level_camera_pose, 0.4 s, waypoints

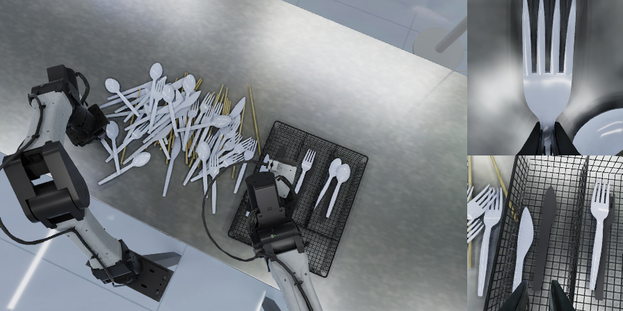R 91 892 134, 12 82 55, 97 2 -24, 17. L -362 987 284, 7 99 -8, 80 -1 60, 8. Camera 1002, 0 97 23, 100 0 0
R523723283512582555597502476017 L410747321507599492580499560008

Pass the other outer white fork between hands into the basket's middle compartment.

R490720290498575566600499505025 L406738327505599491581501559000
